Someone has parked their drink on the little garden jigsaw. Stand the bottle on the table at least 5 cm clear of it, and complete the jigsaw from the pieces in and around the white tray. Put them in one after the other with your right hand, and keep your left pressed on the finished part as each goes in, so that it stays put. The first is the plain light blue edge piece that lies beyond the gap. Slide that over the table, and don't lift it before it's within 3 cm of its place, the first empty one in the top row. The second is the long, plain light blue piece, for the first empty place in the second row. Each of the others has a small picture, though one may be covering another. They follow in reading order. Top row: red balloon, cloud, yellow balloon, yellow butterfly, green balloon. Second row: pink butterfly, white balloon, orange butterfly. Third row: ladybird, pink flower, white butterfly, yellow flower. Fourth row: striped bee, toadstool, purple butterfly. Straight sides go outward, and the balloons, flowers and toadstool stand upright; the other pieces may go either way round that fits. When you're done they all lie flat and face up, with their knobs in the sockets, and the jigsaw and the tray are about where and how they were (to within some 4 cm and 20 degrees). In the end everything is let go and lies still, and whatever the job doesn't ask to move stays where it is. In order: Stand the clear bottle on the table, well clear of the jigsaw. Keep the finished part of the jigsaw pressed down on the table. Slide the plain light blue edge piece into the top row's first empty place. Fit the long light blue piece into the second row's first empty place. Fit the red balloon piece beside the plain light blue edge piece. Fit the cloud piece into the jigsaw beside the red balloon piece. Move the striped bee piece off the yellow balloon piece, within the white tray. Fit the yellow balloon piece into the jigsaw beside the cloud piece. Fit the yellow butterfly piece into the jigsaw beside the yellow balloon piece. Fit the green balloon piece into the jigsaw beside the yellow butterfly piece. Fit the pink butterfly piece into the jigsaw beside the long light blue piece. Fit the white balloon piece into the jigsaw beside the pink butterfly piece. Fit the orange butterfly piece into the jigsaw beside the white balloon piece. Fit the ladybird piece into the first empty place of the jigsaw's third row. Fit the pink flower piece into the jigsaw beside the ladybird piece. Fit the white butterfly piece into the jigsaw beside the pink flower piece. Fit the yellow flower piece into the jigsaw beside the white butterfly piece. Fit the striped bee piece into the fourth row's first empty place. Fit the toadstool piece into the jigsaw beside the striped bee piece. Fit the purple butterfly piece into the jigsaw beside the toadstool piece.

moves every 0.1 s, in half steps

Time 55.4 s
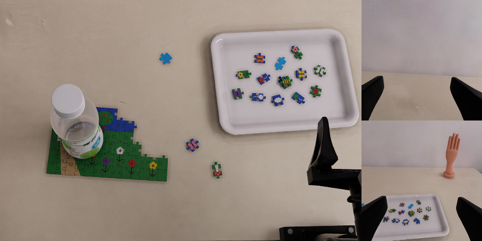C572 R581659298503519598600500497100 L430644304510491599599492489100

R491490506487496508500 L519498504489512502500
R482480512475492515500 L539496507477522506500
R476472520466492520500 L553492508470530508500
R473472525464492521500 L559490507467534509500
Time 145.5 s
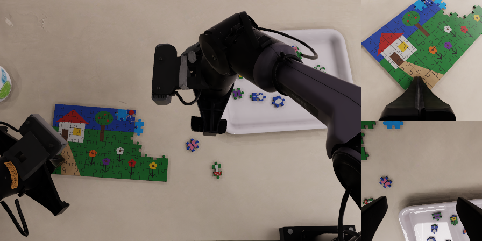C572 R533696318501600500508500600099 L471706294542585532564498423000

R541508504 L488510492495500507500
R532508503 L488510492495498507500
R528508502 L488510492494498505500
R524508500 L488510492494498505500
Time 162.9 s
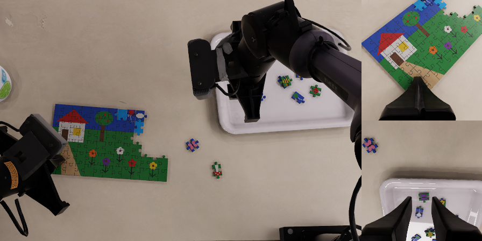C572 R547696324500600501491499600028 L471706294542585532564498423000

R583502521501488496500 L488510489495500507500
R567502515501490496500 L487512491495500507500
R567502515501490496500 L487512491495498507500
R569500516499490497500 L487510491494498505500
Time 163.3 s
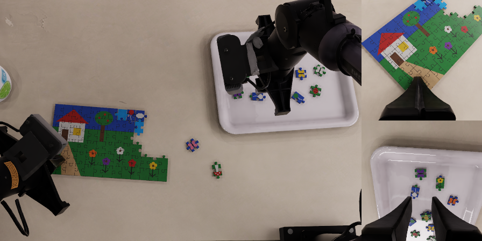C572 R558697327500600501487499599028 L471706294541585532564498423000

R571500517499488497500 L488510492495500507500
R565502516499490497500 L487510491494498505500
R551508511499488497500 L487510491495500507500
R539514510499490497500 L487510491494500505500
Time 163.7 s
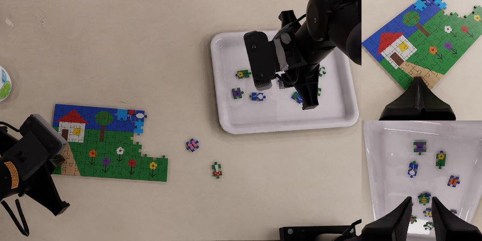C572 R568696329499600502483498599028 L471706294542585532564498423000

R531518507499490497500 L488510489495500507500
R527520507498492496500 L488510489494500505500
R520520502496492495500 L487510491495498507500
R514522497495492497500 L487512491494498505500
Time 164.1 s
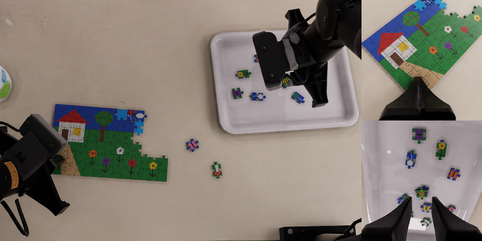C572 R571698331500600503480497598028 L471706294542585532564498423000

R508524498497492498500 L487512491495500507500
R507528497497492498500 L487510491495500507500
R503530495497492498500 L490510490495500507500
R503524495495494497500 L487510491494500505500
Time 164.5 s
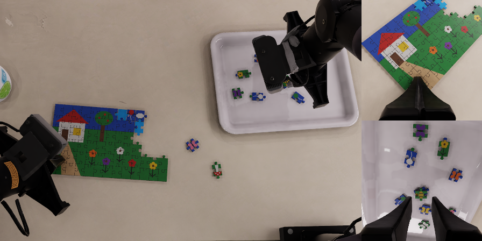C572 R572700331500600503476497597028 L471706294541585532564498423000

R503518495495496497500 L487510491494500505500
R503514495 L488510489494500505500
R503512495 L488510489495500507500
R503512495 L487510491495498507500
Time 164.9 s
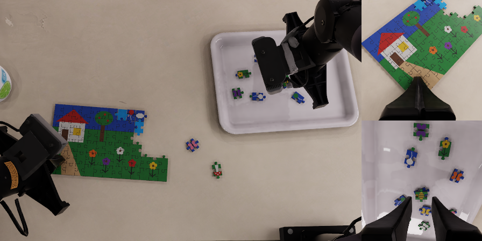C572 R572701331500600503476497597028 L471706294542585532564498423000

R503512495 L487510491495498507500
R501510496 L487512491495498507500
R499506497 L487512491494500505500
L487510491494500505500
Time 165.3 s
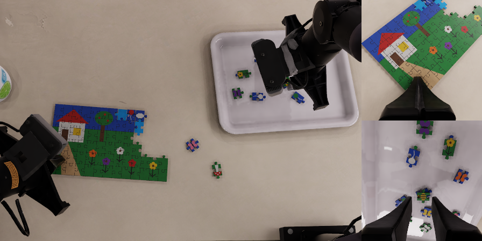C572 R573702331501600501475499597028 L471706294542585532564498423000

L490510490494500505500
L488510489495500507500
L487510491495498507500
L487510491495498507500
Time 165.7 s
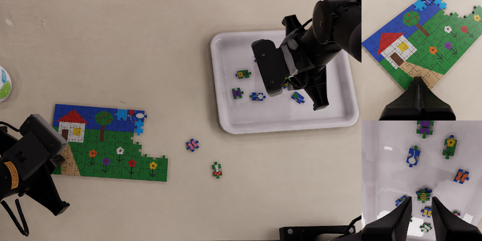C572 R573702331501600501475499597028 L471706294542585532564498423000

L487510491495498507500
L487510491494500505500
L487510491494500505500
L488510489494500505500
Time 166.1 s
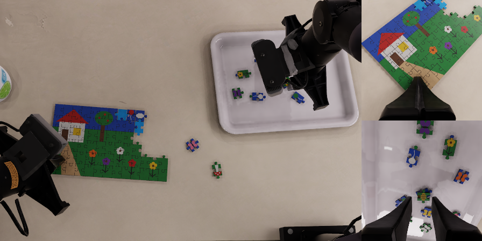C572 R573702331501600501475499597028 L471706294542585532564498423000

L488512489495500507500
L487512491495500507500
R509508504 L487510491495498507500
R518518510 L487510491495498507500
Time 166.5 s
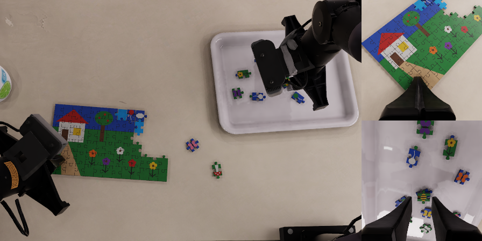C572 R573703331501600501475500597028 L471706294541585532564498423000

R516522509 L487510491495500507500
R512518508 L487510491494500505500
R508512506 L487510491494498505500
R507510505 L488510489494500505500
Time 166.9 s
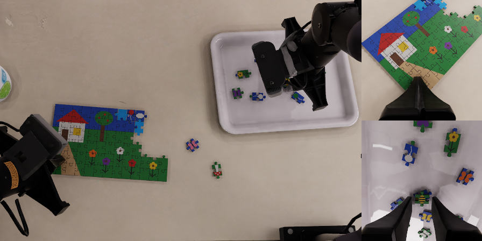C572 R574706332501600501475499597028 L471706294542585532564498423000

R506506502 L488510489495500507500
R507504500 L487512491495500507500
R506502499500500500484 L487512491495498507500
R506502499500500500484 L487510491494498505500
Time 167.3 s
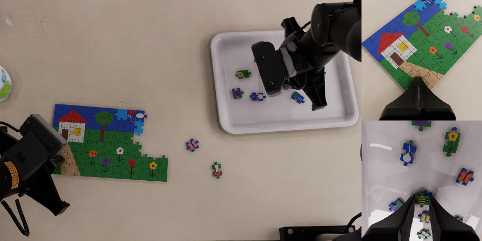C572 R574706332501600501475499597020 L471706294541585532564498423000

R506502499500500500492 L487510491494500505500
R506502499500500500494 L487510491494500505500
R506502499500500500494 L488510489495500507500
R506502499500502500494 L488510489495500507500
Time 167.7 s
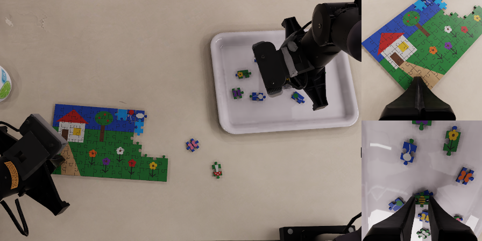C572 R574706332501600502474499597018 L471706294542585532564498423000

R504494498499502502504 L487510491495500507500
R502488497 L487510491495498507500
R502470497 L487512491494498505500
R500454500 L487512491494500505500
